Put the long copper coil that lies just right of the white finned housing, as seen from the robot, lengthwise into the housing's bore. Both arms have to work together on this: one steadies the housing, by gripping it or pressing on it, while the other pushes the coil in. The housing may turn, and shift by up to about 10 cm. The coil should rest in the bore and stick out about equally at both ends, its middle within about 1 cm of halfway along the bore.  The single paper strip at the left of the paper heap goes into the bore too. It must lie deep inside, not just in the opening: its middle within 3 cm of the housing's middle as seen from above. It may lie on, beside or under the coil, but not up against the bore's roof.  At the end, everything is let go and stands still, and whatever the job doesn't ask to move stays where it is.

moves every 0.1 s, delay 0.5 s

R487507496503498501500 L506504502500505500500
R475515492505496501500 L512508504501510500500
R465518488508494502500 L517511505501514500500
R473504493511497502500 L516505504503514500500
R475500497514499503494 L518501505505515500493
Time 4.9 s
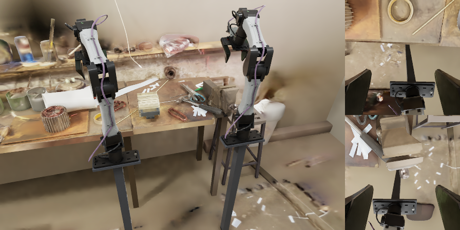C535 R579629563487588546597501525087 L407631518487589544597501526087

R473504498515499504494 L520502505506517500492
R466512494513497504500 L525506506505520500495
R475505498512499504500 L520503505505516500500
R476502501513500505500 L519503506505516499493
R473505500514500505500 L520503507506517499493
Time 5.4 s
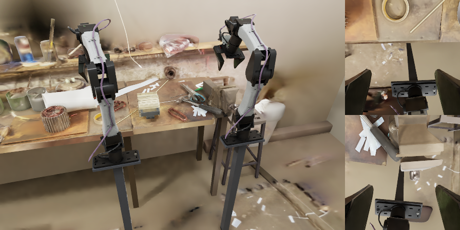C535 R568637559482587546594502533085 L410635519491590542599501517085

R466511495514498505500 L524506506505520499495
R475504498512500505500 L521503505505517499500
R477503501513501507492 L520503505505517499493
R474505501514501508492 L521504505506517499493
R468512496514498508495 L525506505505520498500
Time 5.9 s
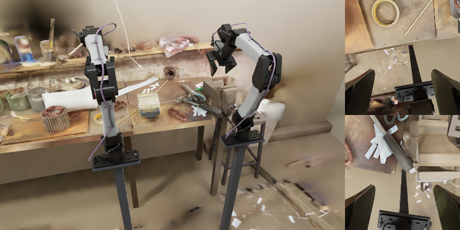C535 R556646554476582552591501541082 L416640521499590544600501500074

R475504499512499507500 L521503504505516498500
R476504502513501508500 L521503505506516498492
R474505502514501509500 L523505505506517498492
R469513496514498510500 L526507505505520497500
R477505500512500509500 L521503504505516498500
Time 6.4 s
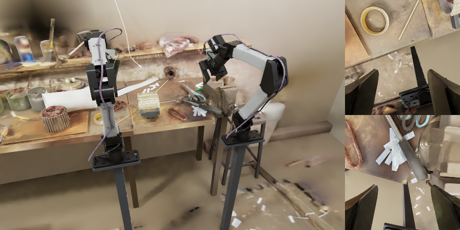C535 R545655549469577556587499549074 L423644522508589545598501482067

R477503502513501511494 L521503504505517497493
R474504502514500512494 L523505504505518497493
R470512497514498512500 L527508504505520497495
R476505500511500511500 L522505503505516497500
R476503501512500512500 L522504503505516497492
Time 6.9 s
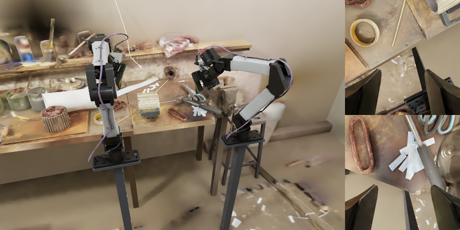C535 R536666544463572559583498556074 L429648524516588544594500465059

R474505501513500514500 L523504503506517497493
R472517495512498513500 L527507503505520496500
R477509499510500511500 L523505501505517496500
R475506500510500513500 L523505502505517496492
R473506499512500515500 L525507502505518496492
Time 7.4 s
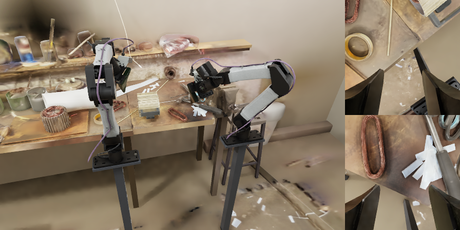C535 R528675541455563563580497560068 L434652525524588542587500451049

R472516493512498515500 L528510502504520495495
R478509496509499513500 L523506501504516495500
R482490504508502513500 L527510502504519495494
R484475509507504514500 L533516503503523495494
R488478508505503511500 L540522502503528494500
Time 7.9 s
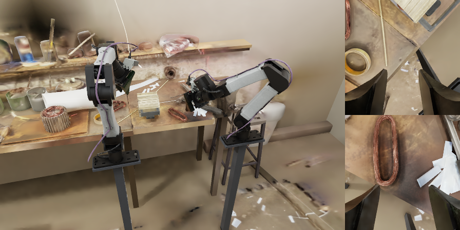C535 R521687536447555565575496565068 L441657526532586539577500436038

R492484505504502508500 L542525502502529493500
R494488504503502506500 L540524502503528493500
R496489504503502505500 L537520502503526492500
R497492503502502503500 L532516501503523493500
R498495501 L523509500502516493500
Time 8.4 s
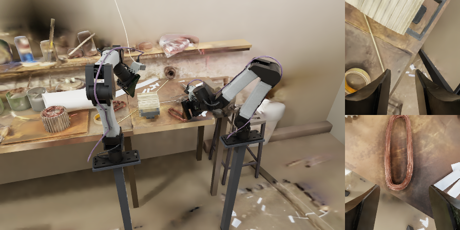C535 R517692534442548566574497567068 L450662526542584533561500421033

R499496500 L521507498502514494500
R499497500 L519507496501513494500
R499497501 L520509495500513494500
R499498500 L519509495499511494500
R498498500 L517508495499510495500
